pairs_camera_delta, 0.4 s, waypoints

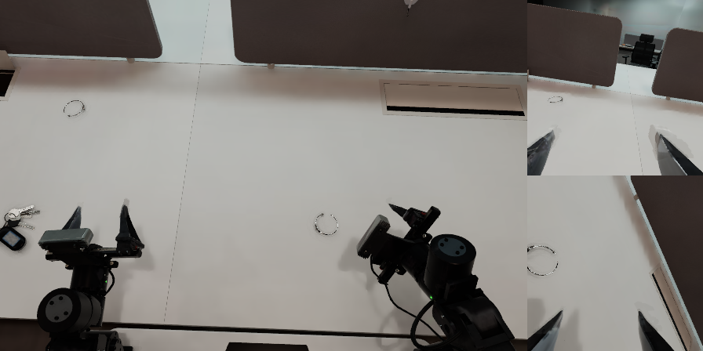R 234 87 769, -29 -51 81, 45 -82 -35, 60. L -294 68 717, -2 -91 41, 99 -7 -11, 86. Camera 875, 1 -44 -90

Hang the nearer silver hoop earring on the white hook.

R: position x=-39 y=+0 z=+20 rotation rx=-4.3 ry=+14.5 rz=-41.5 grip=-16
